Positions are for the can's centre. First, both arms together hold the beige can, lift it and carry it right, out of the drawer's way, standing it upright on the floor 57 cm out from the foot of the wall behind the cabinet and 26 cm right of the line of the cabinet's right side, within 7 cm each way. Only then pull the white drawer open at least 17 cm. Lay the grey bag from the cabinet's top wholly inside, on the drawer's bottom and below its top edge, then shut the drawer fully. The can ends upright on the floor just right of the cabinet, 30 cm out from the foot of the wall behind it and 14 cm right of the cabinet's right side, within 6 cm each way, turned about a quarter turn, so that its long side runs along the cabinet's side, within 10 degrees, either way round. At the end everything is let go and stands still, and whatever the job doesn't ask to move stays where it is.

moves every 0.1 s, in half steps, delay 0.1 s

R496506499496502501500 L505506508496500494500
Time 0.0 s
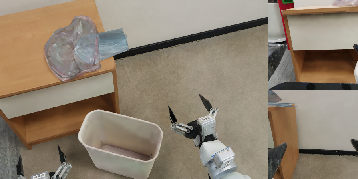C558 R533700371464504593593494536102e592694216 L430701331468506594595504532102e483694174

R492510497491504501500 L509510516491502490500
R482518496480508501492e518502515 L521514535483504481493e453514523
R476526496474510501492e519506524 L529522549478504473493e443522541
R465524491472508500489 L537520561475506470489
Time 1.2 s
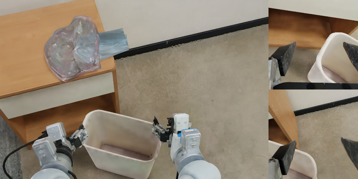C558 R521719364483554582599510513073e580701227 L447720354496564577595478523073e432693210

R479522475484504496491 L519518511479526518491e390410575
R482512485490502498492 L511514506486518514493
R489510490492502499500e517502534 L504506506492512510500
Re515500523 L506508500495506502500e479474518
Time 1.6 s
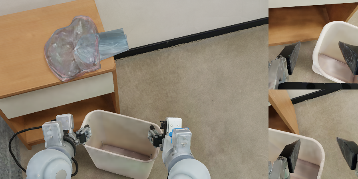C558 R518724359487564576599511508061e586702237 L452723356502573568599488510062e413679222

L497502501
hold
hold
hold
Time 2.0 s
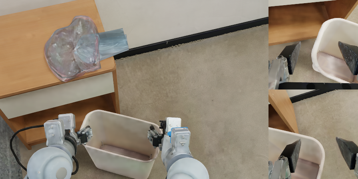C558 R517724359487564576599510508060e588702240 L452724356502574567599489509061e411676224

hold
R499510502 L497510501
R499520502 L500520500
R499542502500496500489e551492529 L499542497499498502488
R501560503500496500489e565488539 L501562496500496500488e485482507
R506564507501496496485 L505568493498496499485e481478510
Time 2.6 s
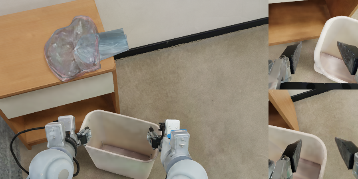C558 R517729360486564576599511509054e593701243 L452729356501573568599489510054e411676224

R497560503498496499491 L496562494497498503491
R500542500498498499492e533490531 L501540498499500502492
R500526500e537490539 L501526496
R499510502501498498460 L503514499500500500460e488482510
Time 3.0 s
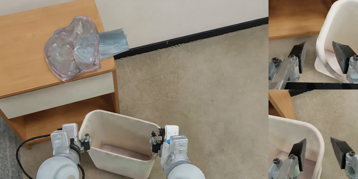C558 R517739361485564575599511510042e600700248 L451739356500574567599490511041e409674225

R498506499500498500460 L503506499500500500460e482478515
R500502500500500500472 L496500501499500502472
R508502503501500498486e510496512 L498500499500500500482
R508502503501502498486e510496512 L500500500500500500482
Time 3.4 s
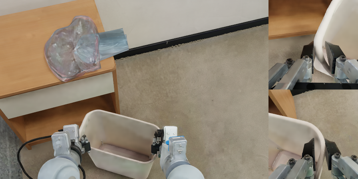C558 R516740360483564575599511512015e602699251 L452740356500574567599489512018e407672227

R508502503501502498486 L500500500500500500482
R507502505
R507502505
R508502503
R508502503
R507502505
R508502503
R508502503
R508502503
R508502503
R508490503 L500490500
R508480503 L500478500
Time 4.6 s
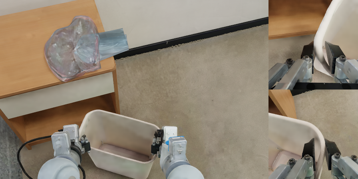C558 R516740360484564575599511512015e603699252 L452740356500574567599489512018e407672227

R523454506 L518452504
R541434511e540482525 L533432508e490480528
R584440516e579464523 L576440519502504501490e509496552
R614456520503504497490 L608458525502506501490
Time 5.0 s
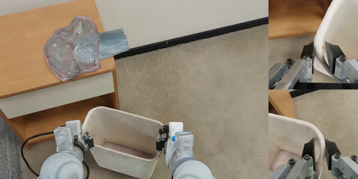C558 R522732361484564575599511511012e609696253 L456732356499574567599490512015e408671230

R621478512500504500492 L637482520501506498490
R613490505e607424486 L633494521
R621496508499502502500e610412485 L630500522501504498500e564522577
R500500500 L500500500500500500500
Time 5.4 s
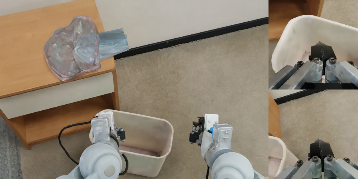C558 R548728365487564576599510508000e628685252 L482728361502574567599490509000e417677243

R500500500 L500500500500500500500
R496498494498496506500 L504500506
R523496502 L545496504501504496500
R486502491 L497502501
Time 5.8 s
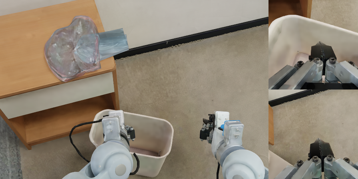C558 R553728367490564576599509506000e633681252 L486727361503574568599489508000e419677247

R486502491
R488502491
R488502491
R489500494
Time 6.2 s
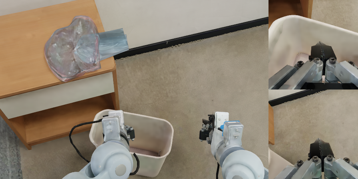C558 R553728366489564576599509507000e632681252 L486727361502574568599489508000e419677247

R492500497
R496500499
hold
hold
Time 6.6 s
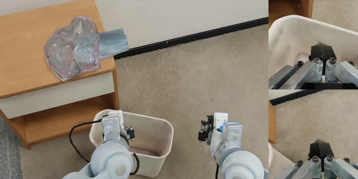C558 R552728366488564576599510507000e631681252 L486728361502574568599489509000e419676246

hold
R483494494500504500540 L487496502500504500540
R469490486500506500540 L473492505500508500540
R427486471501514503539 L436488511500518500539
R402488460501524503520 L415484516500526500520e418416479
R383492453498522506517e363578497 L395488519501522504517e421408482
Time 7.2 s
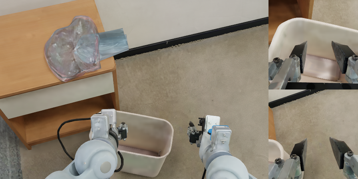C558 R547726363495564577600508500039e624687252 L482727361509574567599488500040e414672244

R398496458499520504511e370558495 L409494516501522504511
R431498473499514502510 L440502508499516502510
R454504481499506502506 L456504505499508502505
R484502496 L487502502e485470505
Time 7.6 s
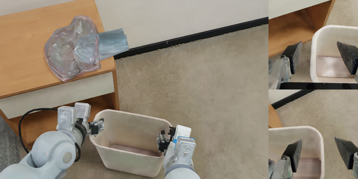C558 R526725354504564577598512485057e598700250 L464725365518574565598489485058e401657240

R494502498e486504493 L492502499e490476509
Re490502492
hold
hold
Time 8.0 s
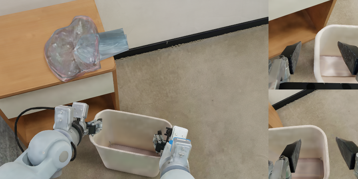C558 R525725354504564577598512484059e596701250 L462725365519574565598490483059e400654241

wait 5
R500510500 L500508500
R500518500 L501516498
R502538501498500499489 L499540497498498499489
R501554503498498499489 L503556497498498499489e506502513
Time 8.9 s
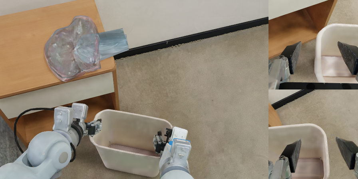C558 R525727354504564577598512484058e596701249 L462727365519574565598490484058e400654241

R504558501501498498485 L502560494498498499486e505500515
R506554500501498498491e509498488 L500554494499498502491
R503538497498498499493e503498491 L499536497499498502493
R504524499 L501526496
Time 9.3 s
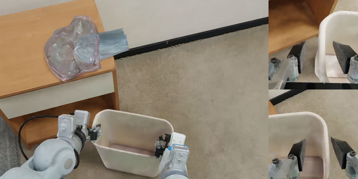C558 R524737355503563577598512486044e598700248 L462736365518573566598490485044e401655243

R501508503500500500460 L500512500500500500460
R502504501500500500460 L502506501500500500460
R502502501500500500471 L503504499500500500472e499492508
R497500501500500500490 L504502499498500499490e497492508
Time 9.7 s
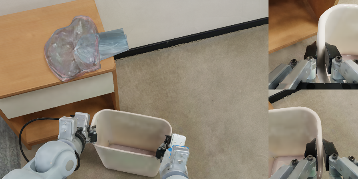C558 R526740355504564577598511486009e598700247 L461740365517574565598490485011e401656243

R494500498500500500492 L503502499500500500490
R494500498500500500492 L503502499500500500490
R494500498500498500492
R494500498
